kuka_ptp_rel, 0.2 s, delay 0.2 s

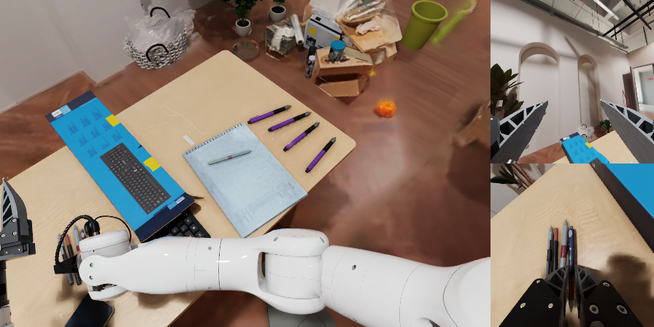R joints -48 -99 33 -54 93 13 -54, 536 157 18, 54 25 -80, -20 -89 -41, 10. L joints 86 -74 -94 -109 -23 4 -23, 545 174 367, 85 -41 32, -42 -90 -4, 83. Camera 155 2 763, 40 -34 -85, -64 -77 0

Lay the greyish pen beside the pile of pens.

R: PTP_REL {A1 -0.01, A2 -0.01, A3 0.01, A4 0.03, A5 -0.02, A6 -0.07, A7 0.01}
R: GRIP(24.5)
